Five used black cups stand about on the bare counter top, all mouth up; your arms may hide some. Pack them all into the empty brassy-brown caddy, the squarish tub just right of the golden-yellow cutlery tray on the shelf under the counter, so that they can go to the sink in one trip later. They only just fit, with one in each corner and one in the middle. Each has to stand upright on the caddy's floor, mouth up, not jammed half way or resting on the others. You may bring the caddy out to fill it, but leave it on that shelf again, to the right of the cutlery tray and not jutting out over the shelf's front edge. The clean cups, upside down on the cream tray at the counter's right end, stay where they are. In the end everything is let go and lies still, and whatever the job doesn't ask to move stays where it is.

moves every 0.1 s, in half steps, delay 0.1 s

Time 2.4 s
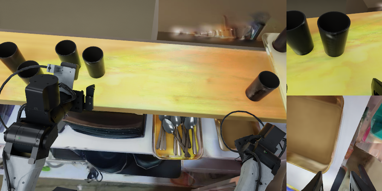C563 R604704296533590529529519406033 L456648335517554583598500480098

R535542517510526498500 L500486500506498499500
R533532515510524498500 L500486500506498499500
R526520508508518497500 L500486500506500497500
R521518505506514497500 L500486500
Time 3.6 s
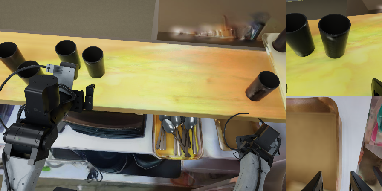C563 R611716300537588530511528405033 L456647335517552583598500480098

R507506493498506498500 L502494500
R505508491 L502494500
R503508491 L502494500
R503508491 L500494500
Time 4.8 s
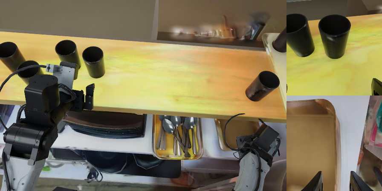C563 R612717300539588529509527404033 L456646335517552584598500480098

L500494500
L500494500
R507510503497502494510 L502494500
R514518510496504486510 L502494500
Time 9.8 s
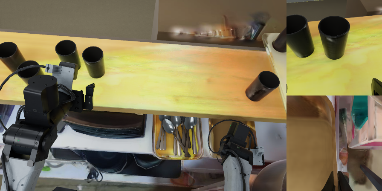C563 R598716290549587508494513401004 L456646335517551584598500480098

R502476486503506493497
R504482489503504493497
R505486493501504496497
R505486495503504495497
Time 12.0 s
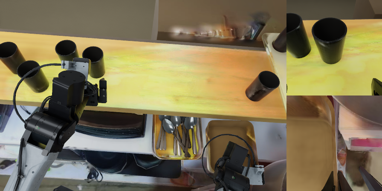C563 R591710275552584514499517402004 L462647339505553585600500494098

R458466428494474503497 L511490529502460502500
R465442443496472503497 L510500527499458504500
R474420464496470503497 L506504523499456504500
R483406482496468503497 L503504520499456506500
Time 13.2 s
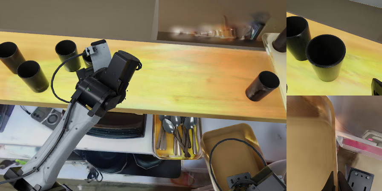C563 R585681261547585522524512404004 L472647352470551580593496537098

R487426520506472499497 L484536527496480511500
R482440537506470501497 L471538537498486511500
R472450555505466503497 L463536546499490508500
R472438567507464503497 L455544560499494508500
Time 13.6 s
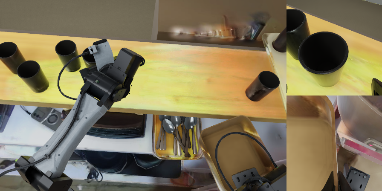C563 R584671265543586529539511408004 L470653357463552577589497545098

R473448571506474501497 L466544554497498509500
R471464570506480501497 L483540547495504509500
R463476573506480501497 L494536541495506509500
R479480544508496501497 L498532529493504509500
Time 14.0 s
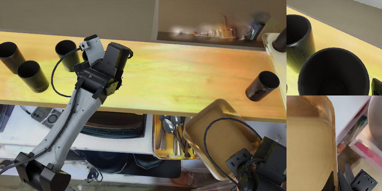C563 R579665279532587538561511421004 L463656365460550577588496548098

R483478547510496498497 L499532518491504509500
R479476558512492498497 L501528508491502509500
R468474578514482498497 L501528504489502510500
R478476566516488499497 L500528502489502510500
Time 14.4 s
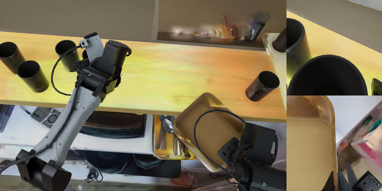C563 R574665286528588538568510427004 L463657368461549578588495547098

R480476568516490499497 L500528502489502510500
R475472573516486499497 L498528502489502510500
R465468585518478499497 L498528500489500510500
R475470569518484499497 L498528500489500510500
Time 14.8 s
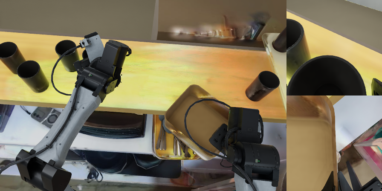C563 R569666297524589539575509435004 L463656368462549578588495546098

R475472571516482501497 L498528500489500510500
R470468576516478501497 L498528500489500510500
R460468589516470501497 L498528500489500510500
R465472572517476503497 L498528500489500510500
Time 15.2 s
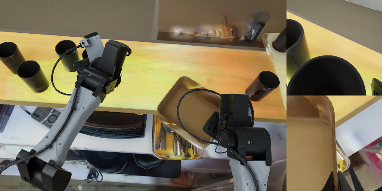C563 R565666307520589542581509442004 L463657368462549578588495546098

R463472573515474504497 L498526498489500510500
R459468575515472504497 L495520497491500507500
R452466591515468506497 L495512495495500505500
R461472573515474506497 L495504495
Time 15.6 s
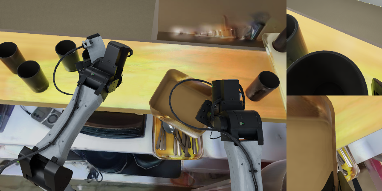C563 R560666318515589544588509453004 L464660368461551577589499546098

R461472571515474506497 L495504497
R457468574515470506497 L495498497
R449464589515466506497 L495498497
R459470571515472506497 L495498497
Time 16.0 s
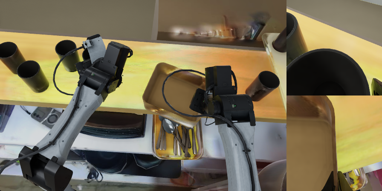C563 R556666328509588546593509463004 L464660368461551577589499546098

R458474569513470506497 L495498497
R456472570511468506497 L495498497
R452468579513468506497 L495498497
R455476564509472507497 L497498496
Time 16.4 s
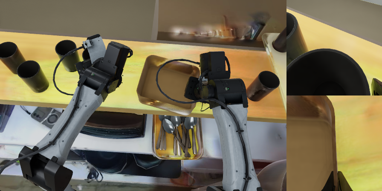C563 R551665340503588548596510476004 L464660368461551576589500546098

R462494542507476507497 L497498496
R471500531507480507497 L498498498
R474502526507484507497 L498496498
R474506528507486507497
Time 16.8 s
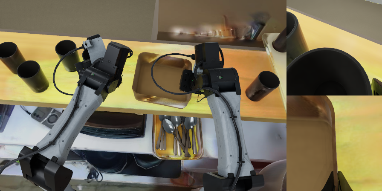C563 R548667346498588548598511485004 L463660368461552576589500546098

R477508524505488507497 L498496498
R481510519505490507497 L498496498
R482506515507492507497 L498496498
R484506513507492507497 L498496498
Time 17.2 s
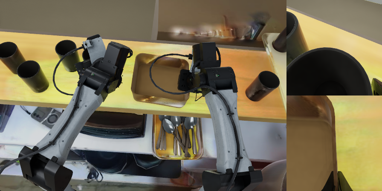C563 R546670348496588547599511488004 L463660368461552576589500546098

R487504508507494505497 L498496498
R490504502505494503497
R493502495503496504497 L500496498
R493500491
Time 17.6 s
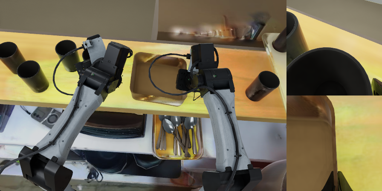C563 R545672351494587549599513489004 L463661368461552576589500546098

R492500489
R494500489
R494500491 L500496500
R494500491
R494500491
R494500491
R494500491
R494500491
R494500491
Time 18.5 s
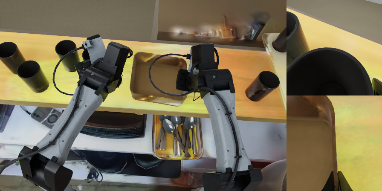C563 R545672351494586550599513490004 L463660368460551576589501546098

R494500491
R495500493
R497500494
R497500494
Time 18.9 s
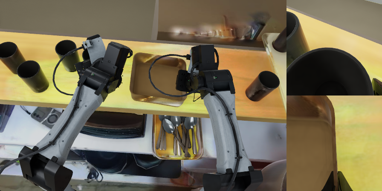C563 R545672350493586550599514490004 L463660368460551576589501546098

R497500494
R497500496
R497500496
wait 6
R499500496500498500540 L500498500500500500495
R500500498500498500540 L500500500500500500495
R502498500500500498540 L500500500500500500490
R503490504504500497528 L500502500498500500490
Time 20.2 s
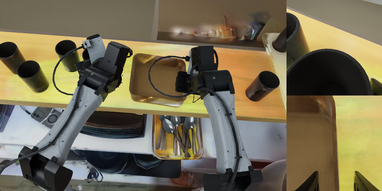C563 R544673349491588548598515491045 L463660368460551576589501546092

R505488505506502497521 L500502500498500500490
R505488507506502497508 L500502500500500500490
R506488509506502497500 L500504500498500502490
R506488509506502497500 L500506500498500502490
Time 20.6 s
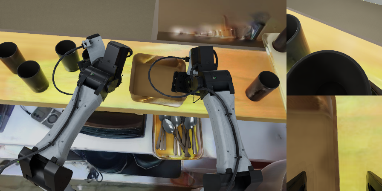C563 R544673349491588547598515491069 L463659368460551576589500546077

R506488509506502497500 L500506500498500500490
R506486509508502497500 L500506500498500500490
R506488509508502497500 L500506500498500500490
R506488509508502497500 L500506500498500500495
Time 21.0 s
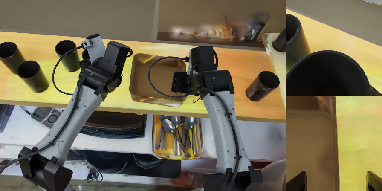C563 R544673349491588547598515491070 L463659368460551576589500546070

R506488509506502497500 L500506500498500500495
R507468503512502496500 L503486495498504500495
R510450498516502497500 L507466491498508500505
R514410486526504496500 L513426482500514500500
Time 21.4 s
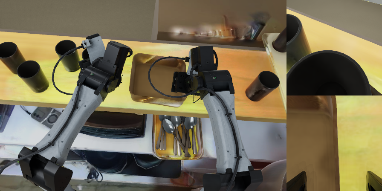C563 R544673348491588547598515491070 L463658367460551576589501546070

R519376477536506496500 L521398476500520500500
R542360469540506494500 L541396467498532500500
R563364466538508494500 L563416462492544503500
R584404470525506494500 L579470463485548508500
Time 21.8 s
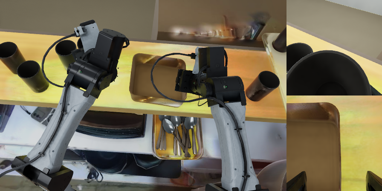C563 R545657344491580559598516493070 L465638364467547582592495539070

R596442477513506494500 L586506470483548509500
R584470483505500495500 L582528479485542508500
R565480488501496496500 L588522478491544506500
R551478492503494495500 L593516473494548503500
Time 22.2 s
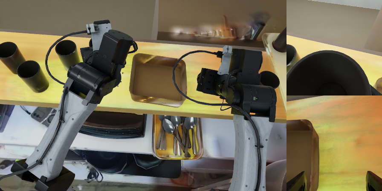C563 R560648339495576565598515489070 L476635359483550585598501520070

R534482499504494497500 L575500476500540498500
R519492505 L579486473503540493500
R510500511 L583482473505542493500
R508500513 L575488478505538493500
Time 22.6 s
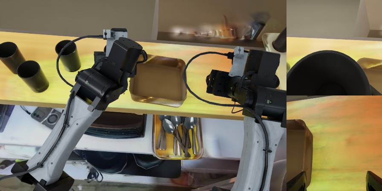C563 R564645337494575565598515491070 L486638355497553585600503501070

R510498515 L583492475505542493500
R512496514 L587490474503544493500
R512496514 L577488478505538493500
R510496513 L585486474505542493500
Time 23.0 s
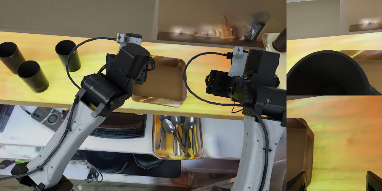C563 R564646337493576565598515492070 L497638351512554583599503484070

R510494511 L591484473505544491500
R509494509 L579486477505540493500
R509494509 L587488474505542493500
R509494509 L591488475505544493500
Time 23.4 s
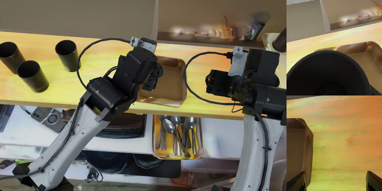C563 R564646337493576565599515492070 L507638347526554580594503467070

R509494509 L586488478505540491500
R509494509 L584488481505538491500
R509494509 L577490486505534491500
R509494509 L573488486505532491500
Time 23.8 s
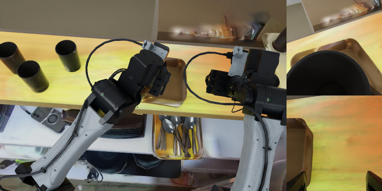C563 R564646337493576565599515492070 L515638343539555574588502453070

R507494509 L567486487505530491500
R507494509 L561486490505526491500
R507494509 L550484494505520491500
R507494509 L546486495505518493500
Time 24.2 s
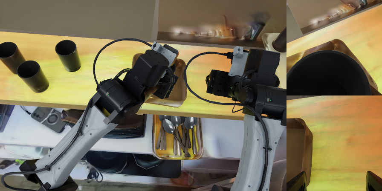C563 R564646337494576565599515492070 L521638341546555570583502444070

R507494509 L543488493505518493500
R506494509 L545490493503518493500
R505494507 L545492493503518493500
R503496506 L543492493503518493500
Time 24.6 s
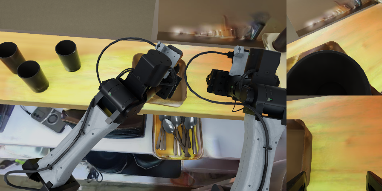C563 R565646338494576565599515492070 L524637340549554568581502441070

R503496506 L538496494503516493500
R503496506 L532494495503514493500
R503496506 L530492497503512493500
R503496506 L528492498503510493500
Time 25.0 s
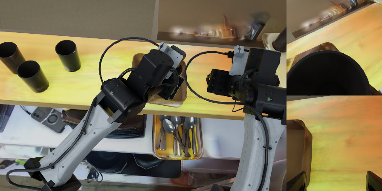C563 R565646338494576565599515492070 L526638340551554567579502438070

R503496506 L528492498503510493500
R503496506 L526492498503510493500
R503496504 L526492500503510493500
R502498502 L526492500503508493500
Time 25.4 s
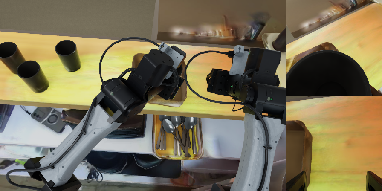C563 R565645338494575566599515492070 L526638339551554566578502438070

L526492500503508493500
L526492500503508493500
L526492498503508493500
L526492498503508493500
L526492498503508493500
L524492500503508493500
L524492500503508493500
L522492500503508493500
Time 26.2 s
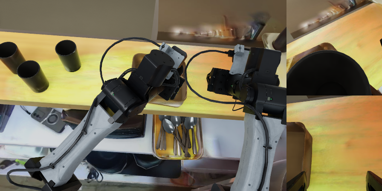C563 R565645339494575566599515492070 L526638339552554566578502437070

L520490501503508493500
L520490501503508493500
L518490501503506493500
L518490501503506493500
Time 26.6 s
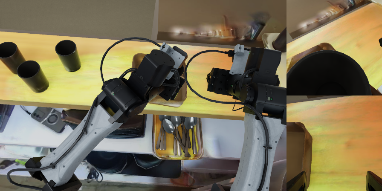C563 R565645339494575566599515492070 L527638339552554566578501437070

L519490503503506493500
L519490503503506493500
L519492503503506493500
L516492501503506493500
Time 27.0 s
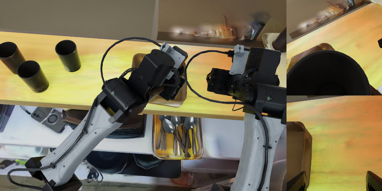C563 R565646339494575566599515492070 L527638339553554566577501437070

L516492501503506493500
L516492501503504493500
L516494501503504495500
L514494502503504495500
L516494501503506495500
L516494501503506493500
L516494501503506493500
L514494502503504495500
L514496502501504496500
L514496502501504496500
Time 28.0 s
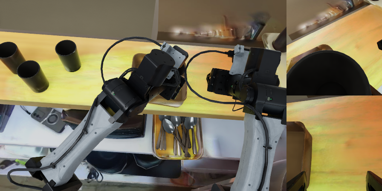C563 R565645338494575566599515492070 L527637339553553566577501436070

L514496500501504496500
L514496502501504496500
L514496502501504496500
L515502520501506496500
L516506538501506496500
L516514564501506496500
L516518585503504495500
L516518587503504495500
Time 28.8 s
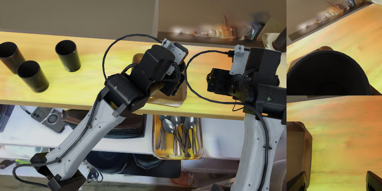C563 R565645338494575566599515492070 L528640345553554565577501436070

L530528572505506493500
L539538557505508493500
L544542546505510493500
L536536537505508493500
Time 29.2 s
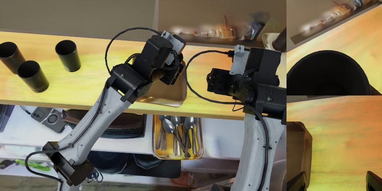C563 R565645338494575566599515492070 L530645355553554565578501437070

L532540533503506495500
L529536528503504495500
L528532524503504493500
L528534522503504495500
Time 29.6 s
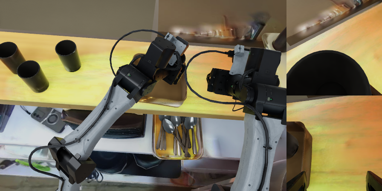C563 R565645338494575566599515492070 L533651359553554565577501436070

L525532518503504495500
L525528516503504495500
L521522515503504495500
L519520515501504496500
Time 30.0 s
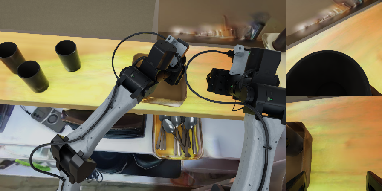C563 R565645338494575566599515492070 L535655361554553565577501436070

L516522514
L518528511
L518528509
L515524508
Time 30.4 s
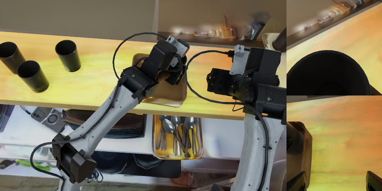C563 R565645338494575566599515492070 L536656361554553566577501436070

L513518508
L513514508
L513514506
L513514506
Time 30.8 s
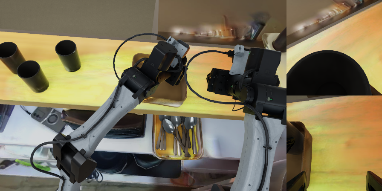C563 R565645338494575566599515492070 L536657362554553566577501436070

L513514506
L511514506
L511514506
L511514504
L511512504
L509512503
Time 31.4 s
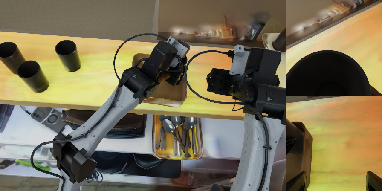C563 R565645338494575566599515492070 L536657362555552566577501436070

L507512503
L506510501
L506504501
L506504501
